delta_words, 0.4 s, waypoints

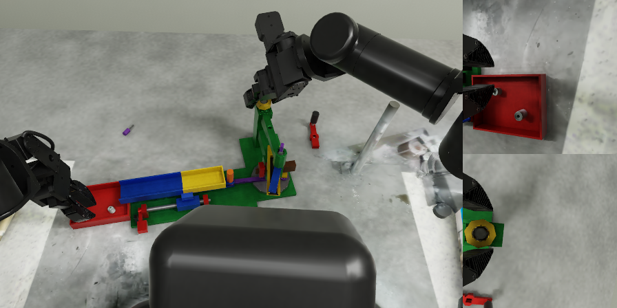R 76 653 635, -13 88 46, 96 0 28, 49. L -325 748 387, 26 97 5, -17 0 99, 23. Camera 833, 0 81 59, 100 0 0

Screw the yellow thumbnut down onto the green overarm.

R right 5 up 3 away 2 ccw 17 open 1 L right 0 open 1
